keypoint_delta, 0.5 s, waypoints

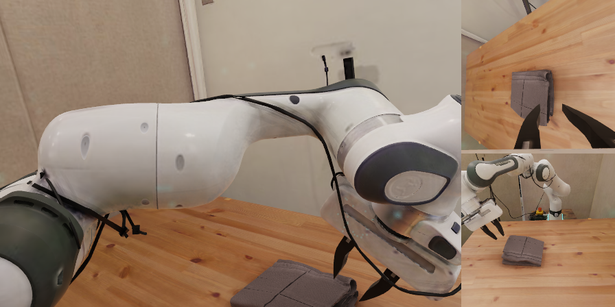R 163 384 487, -33 88 35, 64 48 -60, 50. Camera 500, -3 27 96, 99 12 0

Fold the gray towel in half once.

R482412515529537469543508453
